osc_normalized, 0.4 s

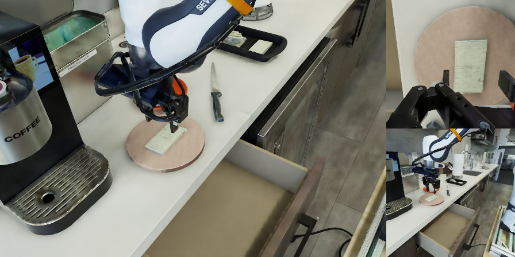R 535 191 271, 1 0 -100, 100 5 1, 66. Camera 108 590 790, 47 -56 -68, -79 -61 -5

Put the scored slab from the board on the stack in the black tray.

[0.003, 0.000, 0.000, 0.000, 0.000, 0.000, -0.50]
